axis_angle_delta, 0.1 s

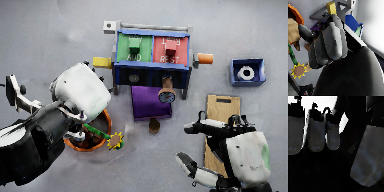R 351 -42 174, 17 98 -3, -94 16 -31, 34, tips 44 103 69, 46 44 74, 27 74 5, 40 74 -9, 51 73 -27. L 393 185 131, -26 -12 -96, 85 -50 -17, 24, tips 36 -97 69, 35 -46 70, 12 -75 5, 24 -76 -10, 38 -78 -26. Camera 229 24 890, 27 3 -96, 11 -99 0

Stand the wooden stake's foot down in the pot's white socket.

right rotation: 0.45 0.07 -0.89 0.1; gripper: 4.1; thumb: 0.0 0.0 0.0; index: 0.0 0.1 0.0; ring: 0.0 0.0 0.0
left position: 0.0 0.0 -0.2; rotation: -0.85 0.50 -0.20 0.2; gripper: 0.0; thumb: 0.0 0.0 0.0; index: 0.0 0.1 0.0
